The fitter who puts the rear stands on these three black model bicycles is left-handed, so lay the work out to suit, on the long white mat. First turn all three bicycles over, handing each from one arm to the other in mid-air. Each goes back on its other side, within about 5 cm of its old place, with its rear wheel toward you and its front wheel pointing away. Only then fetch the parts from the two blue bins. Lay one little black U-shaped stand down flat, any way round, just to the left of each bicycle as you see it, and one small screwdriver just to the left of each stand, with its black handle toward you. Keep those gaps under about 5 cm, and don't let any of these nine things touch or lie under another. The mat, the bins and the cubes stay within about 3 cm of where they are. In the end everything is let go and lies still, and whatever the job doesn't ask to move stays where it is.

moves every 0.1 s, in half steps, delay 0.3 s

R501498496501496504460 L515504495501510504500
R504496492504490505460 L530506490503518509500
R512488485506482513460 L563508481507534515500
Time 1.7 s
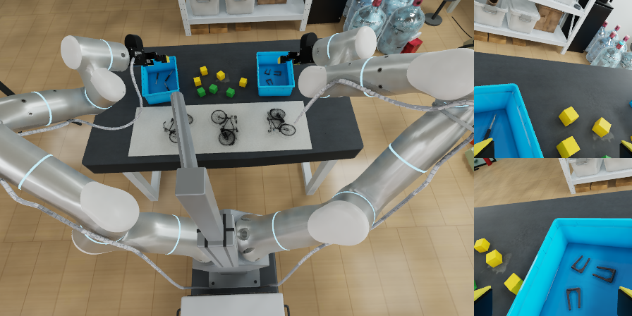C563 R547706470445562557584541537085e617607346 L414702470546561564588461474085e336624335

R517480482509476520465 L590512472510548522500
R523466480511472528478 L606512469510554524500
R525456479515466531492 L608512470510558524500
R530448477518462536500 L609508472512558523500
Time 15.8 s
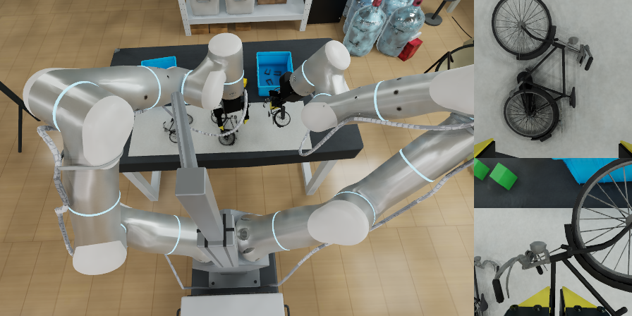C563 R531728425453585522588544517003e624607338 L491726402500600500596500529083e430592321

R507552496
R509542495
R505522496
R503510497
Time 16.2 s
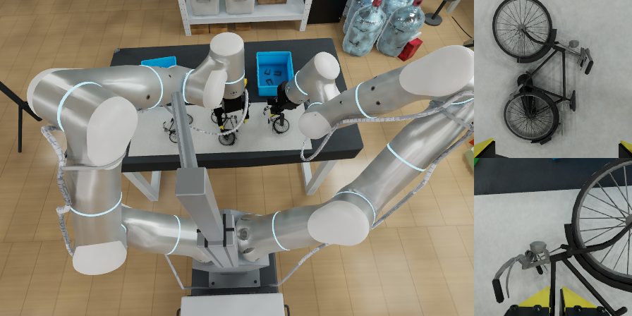C563 R532742425457588522590540515003e614607348 L491726403500600500596500529083e431592321

R504508494
R504508494
R504508494
R504508494
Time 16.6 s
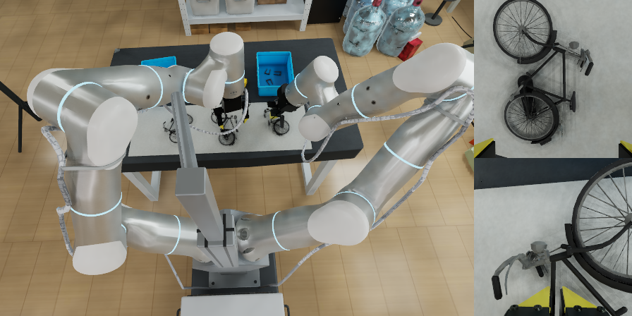C563 R532745426457588522590540514003e613608351 L491726403500600500596500529083e431592321

R504508494
R504508494
R504508494497502499515 L495520497
R504508494497502499515 L492538494500498500500
R511492490497500499510 L479572482
R514468491 L473594475498496501500
R523432492 L470590468
R530410490 L470576468494500502500
R521416495506502504500 L480554477
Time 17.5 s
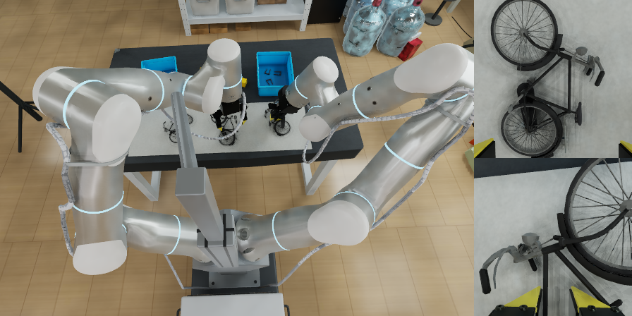C563 R534746423459589519591539513016e615608349 L489733404500600503595499531083e432594324

R509432501506502504500 L485544482
R504466499 L495532485
R497480503 L497530484
R497490503 L496526480
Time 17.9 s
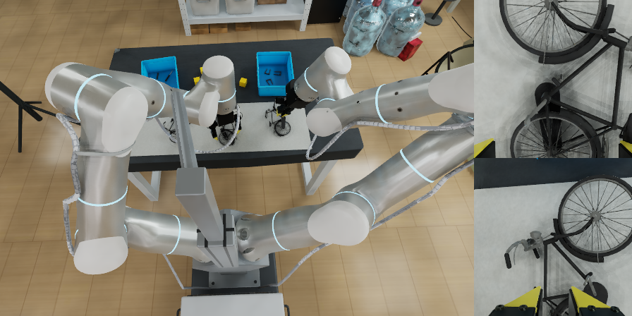C563 R540734421459589519591539513016e626607336 L483745402500600502594500533083e433596330

R496494501 L498518482
R497494503 L506504492
R497494503 L506502494
R498496501 L506502494
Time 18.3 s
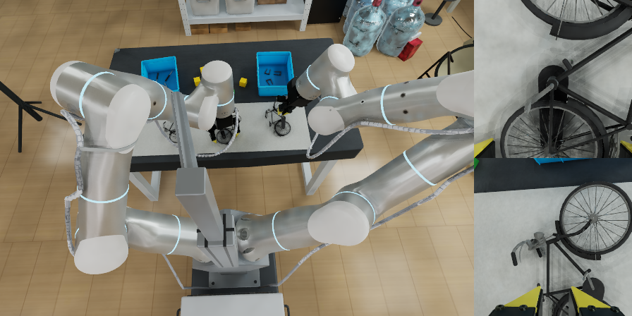C563 R540731421459589520591539513016e628607333 L482749400499600501594500533083e433598332

Re508506497 L504502494
L503502497
hold
hold
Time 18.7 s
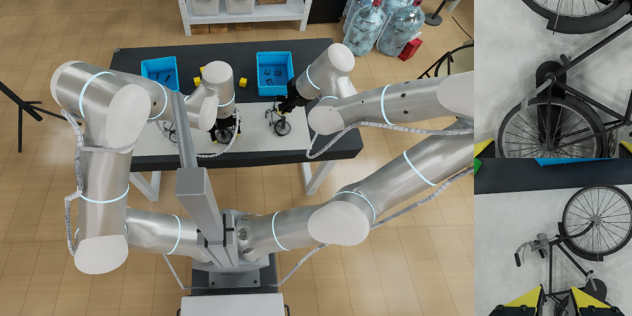C563 R540731421459589520591539513016e628607333 L482750400500600501595500532083e433598332

hold
L497500505500508500500
L494500508500516500500
L494498513499516498500
L496496512499514498500
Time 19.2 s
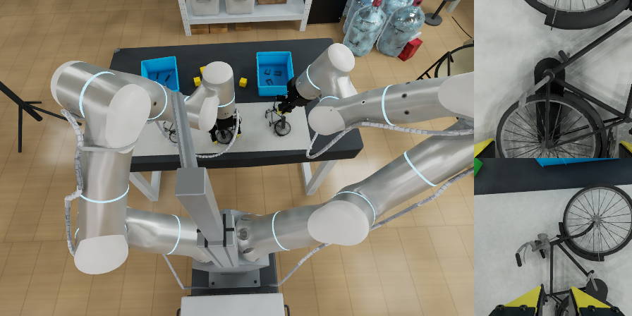C563 R540731421458589520591540513016e629607333 L482750400500600501595500531083e433598332

L499496509
L502496506
L501496504500500500460
L501496502500500500460
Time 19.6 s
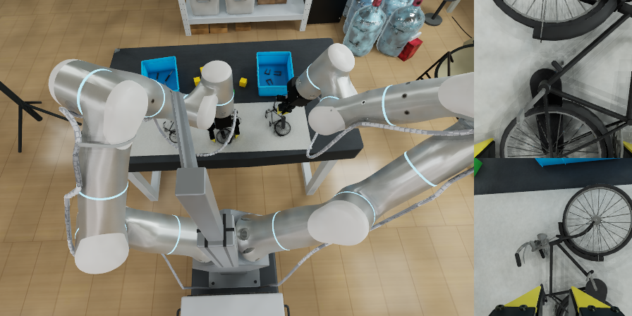C563 R540731421459589520591540513016e629607333 L481750401500600500598500520083e431598334

L501498504500500500460
L501498502500500500460
L501500502500500500460
R496494506502496506500 L500480500
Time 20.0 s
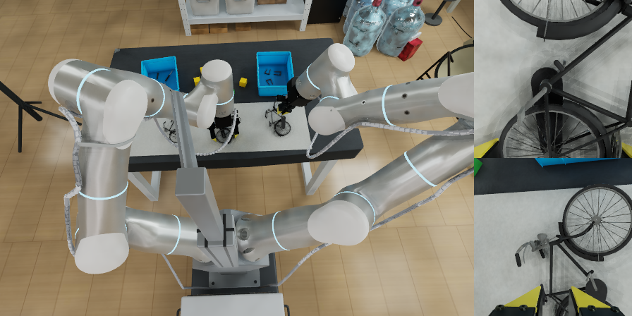C563 R540731421459589520591540513016e629607333 L481750401500600500598500520076e431598334

R489486510504492513500 L500460500
R478472522506486525500 L501416515506504492490
R469462527509480533500 L498386524510506486490
R460450539510480537500 L494388540517514469490
